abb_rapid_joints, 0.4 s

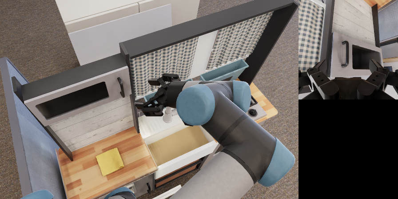R joints -255 -109 102 -48 -38 48, 380 -152 457, 67 54 -50, -63 78 -1, 85. Camera 14 -7 1034, 50 -22 -84, -41 -91 -1
MoveAbsJ [-255.4,-109.2,102.1,-47.5,-38.0,47.7], vmax, fine, tool0;
g_MoveTo 84.9;

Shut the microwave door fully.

Stop;
